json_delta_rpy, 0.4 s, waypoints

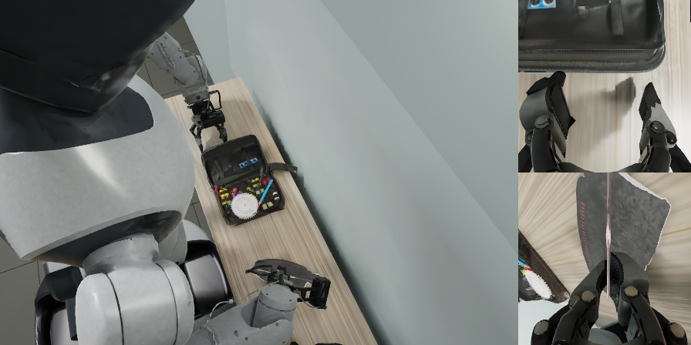R 254 -182 20, 30 43 -85, -49 -70 -53, 2. L 219 280 24, 1 -74 -68, -100 -2 0, 69. Camera 124 -352 982, 18 44 -88, 93 -38 0

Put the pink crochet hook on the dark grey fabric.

{"right": {"position": {"x": 0.9, "y": 2.9, "z": -3.4}, "rotation": {"roll": 0.1, "pitch": 0.0, "yaw": 0.0}, "grip": 0.08}, "left": {"position": {"x": 1.6, "y": 11.7, "z": 6.3}, "rotation": {"roll": 2.9, "pitch": -0.2, "yaw": 0.2}, "grip": 0.57}}
